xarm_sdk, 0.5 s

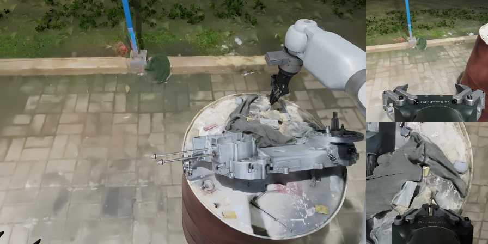R 638 -377 78, 0 4 -100, 100 -6 0, 7. L 303 463 140, 74 -31 -59, -38 -93 2, 102. Camera 82 87 834, 57 -12 -81, -20 -98 0
right.set_servo_cartesian([637.9, -376.7, 77.6, -179.9, -2.2, 86.5])
right.set_gripper_position(59)
left.set_servo_cartesian([302.8, 463.5, 139.5, 178.1, -53.8, -20.5])
left.set_gripper_position(850)

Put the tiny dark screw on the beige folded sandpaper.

right.set_servo_cartesian([626.4, -427.4, 60.5, -179.6, -1.9, 87.9])
right.set_gripper_position(0)
